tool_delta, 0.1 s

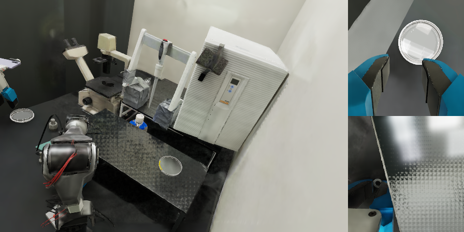R -188 770 507, 1 100 1, 63 -1 78, 16. L -636 685 813, -1 95 30, 100 1 -1, 44. Camera 782, 15 54 83, 96 -27 0

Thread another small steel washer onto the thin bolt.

R501500502500500500490 L500500500500500500499
